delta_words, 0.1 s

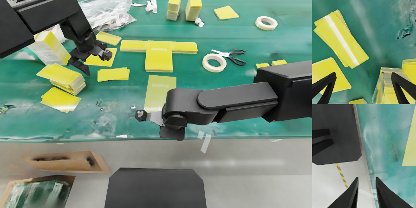R 56 443 150, 0 100 0, 15 0 99, 28. L -243 426 421, 0 100 0, -42 0 -91, 94. Base. Camera 525, 2 87 49, 100 -2 0

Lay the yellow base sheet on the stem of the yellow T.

R right 0 close 1 L right 0 tipaway 0 close 1 B510500500
